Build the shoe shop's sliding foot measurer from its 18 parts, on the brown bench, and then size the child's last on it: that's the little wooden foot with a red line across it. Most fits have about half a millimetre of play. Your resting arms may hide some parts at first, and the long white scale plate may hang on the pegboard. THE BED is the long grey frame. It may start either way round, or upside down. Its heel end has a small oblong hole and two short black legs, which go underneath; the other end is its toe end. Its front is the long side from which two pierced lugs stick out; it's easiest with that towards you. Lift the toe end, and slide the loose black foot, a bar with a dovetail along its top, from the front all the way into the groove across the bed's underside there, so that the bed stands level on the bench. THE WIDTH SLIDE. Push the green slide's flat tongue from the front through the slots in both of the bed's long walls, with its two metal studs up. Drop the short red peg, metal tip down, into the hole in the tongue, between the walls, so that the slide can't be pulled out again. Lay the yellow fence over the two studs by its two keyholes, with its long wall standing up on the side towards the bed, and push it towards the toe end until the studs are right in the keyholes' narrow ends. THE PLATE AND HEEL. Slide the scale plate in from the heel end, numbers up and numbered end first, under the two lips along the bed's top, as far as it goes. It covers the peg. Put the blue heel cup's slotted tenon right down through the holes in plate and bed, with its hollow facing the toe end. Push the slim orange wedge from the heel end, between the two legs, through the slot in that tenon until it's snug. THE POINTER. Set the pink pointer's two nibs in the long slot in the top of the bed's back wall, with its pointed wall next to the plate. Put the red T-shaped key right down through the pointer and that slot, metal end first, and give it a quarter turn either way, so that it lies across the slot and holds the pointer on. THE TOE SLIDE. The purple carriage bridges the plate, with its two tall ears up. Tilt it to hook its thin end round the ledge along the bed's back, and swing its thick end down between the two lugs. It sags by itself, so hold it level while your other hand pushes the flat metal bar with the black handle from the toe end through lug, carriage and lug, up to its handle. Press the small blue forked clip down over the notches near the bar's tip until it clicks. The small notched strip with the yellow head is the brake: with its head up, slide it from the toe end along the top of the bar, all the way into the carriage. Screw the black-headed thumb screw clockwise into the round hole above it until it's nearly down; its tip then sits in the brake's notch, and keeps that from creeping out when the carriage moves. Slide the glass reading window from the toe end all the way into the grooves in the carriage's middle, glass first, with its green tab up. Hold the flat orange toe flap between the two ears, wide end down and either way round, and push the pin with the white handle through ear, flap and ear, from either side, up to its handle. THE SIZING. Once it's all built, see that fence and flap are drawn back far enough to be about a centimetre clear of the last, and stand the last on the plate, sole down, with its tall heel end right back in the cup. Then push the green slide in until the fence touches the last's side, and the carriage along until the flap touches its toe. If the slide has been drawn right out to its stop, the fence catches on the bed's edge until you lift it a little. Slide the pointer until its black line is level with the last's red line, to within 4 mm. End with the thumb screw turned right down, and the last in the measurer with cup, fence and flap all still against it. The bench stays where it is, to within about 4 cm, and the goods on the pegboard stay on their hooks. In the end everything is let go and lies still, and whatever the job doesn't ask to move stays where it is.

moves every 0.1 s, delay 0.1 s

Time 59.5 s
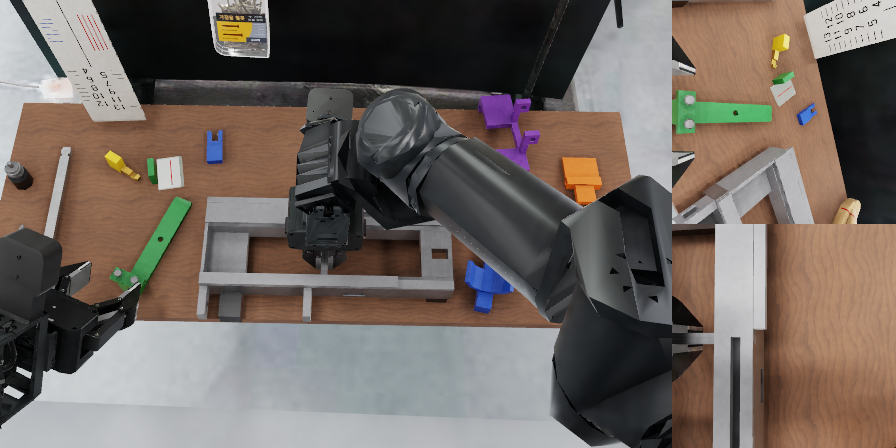C564 R492702333498600500600502498008e540613280 L433694323530564570592500461057e363608240

L500503498
L500503498
L500503498
L501502498
L501502497
L500502497
L500502497
L500502498
L501502498
L501502497
L501502497
L500502498
L500503498
L500503498
L502510503
L505518508
L506520509
L504517507
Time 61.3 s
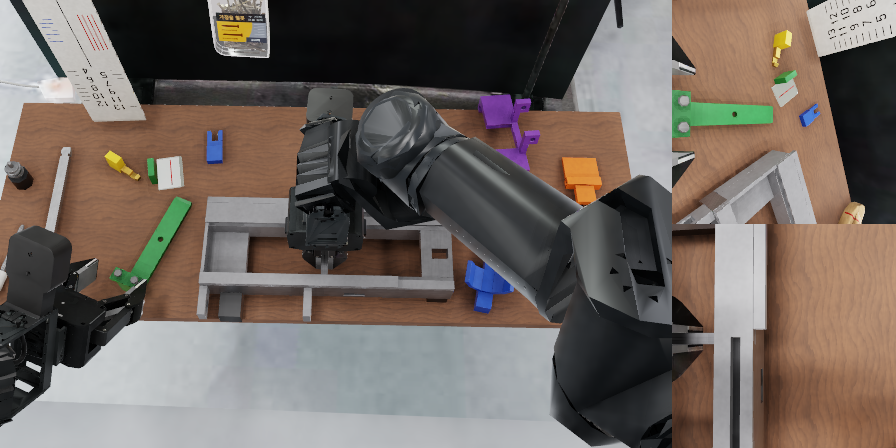C564 R492702333498600500600502498008e540613280 L434698326530564571592500460057e364611242

L502511504
L502510502
L502511502
L502509501
L501505499499501500460
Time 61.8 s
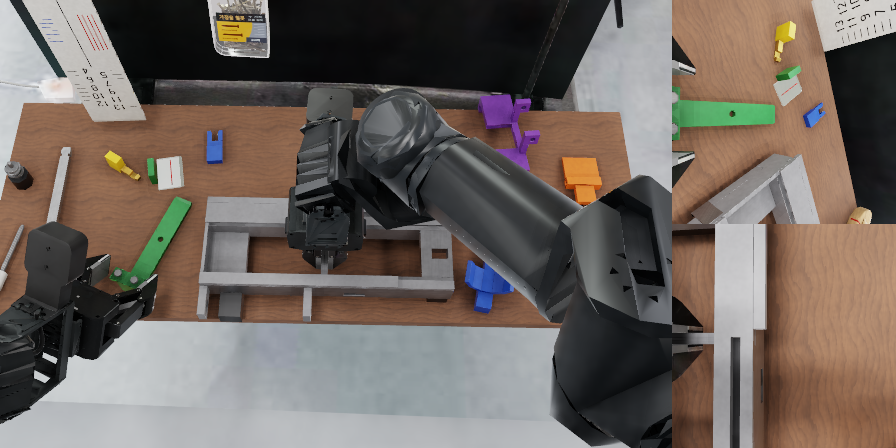C564 R492702333498600500600502498008e540613280 L435703329530564571592500461057e367615244

L500503497499501500460
L499503498499500500460
L499502498499500500461
L499502498499500500461
L499502498499500500461
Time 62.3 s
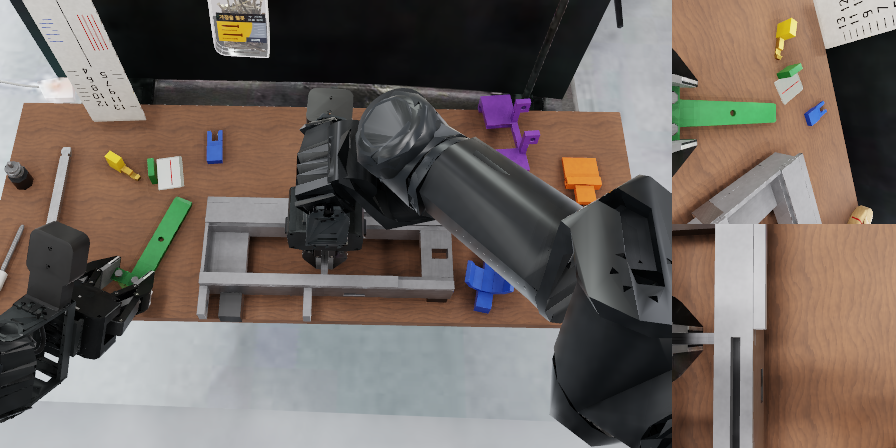C564 R492702333498600500600502498008e540613280 L436703329531564570592500460040e367615245

L499495498
L499488498
L500489500
L501495501
hold
hold
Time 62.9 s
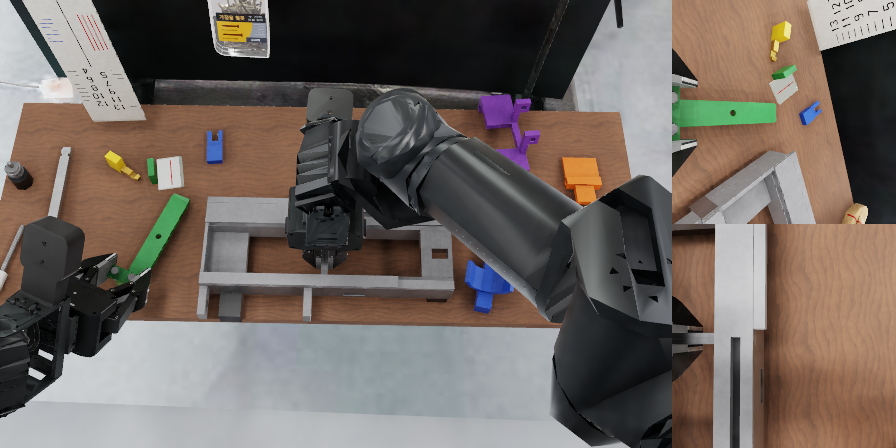C564 R492702333498600500600502498008e540613280 L435700328531565570592500460040e366613244

hold
L504483484500498500490
L508465468500497500490
L522462461500496500490
L531467461500495500490
L536477466500497499490
L532487473499497499490
